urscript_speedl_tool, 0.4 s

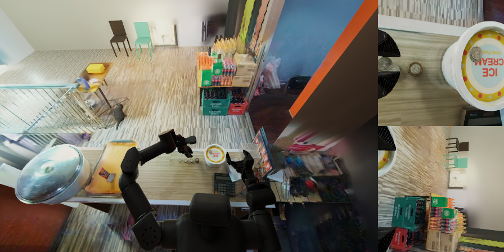R 288 930 517, -13 25 96, 99 -1 14, 105. L -16 1052 560, 43 90 0, -2 1 -100, 22. Camera 1149, -2 78 62, 100 3 0

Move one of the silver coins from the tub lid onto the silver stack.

speedl(in_tool([0.000, 0.000, 0.000, 0.00, 0.00, 0.00]), a=5) # right
rq_move(0) # right
speedl(in_tool([-0.180, 0.013, 0.037, 0.00, 0.00, 0.00]), a=5) # left
rq_move(214) # left
